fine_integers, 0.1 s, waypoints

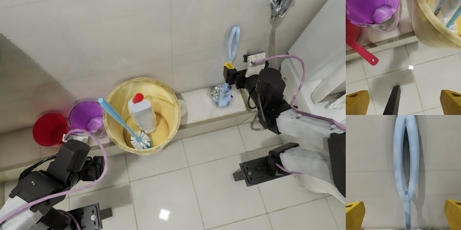R 349 -327 375, 95 -2 -31, -1 -100 2, 80. L 169 234 323, 40 -11 -91, -28 -96 -1, 70. Camera 4 2 1078, 30 -8 -95, -26 -97 0
34897,-32738,37476,25217,32,18353,8015,16869,23440,32336,29882,-4312,6436,6999

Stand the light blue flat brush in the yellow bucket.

34986,-33100,38028,24966,374,18553,7970,16863,23428,32336,29878,-4306,6416,6974
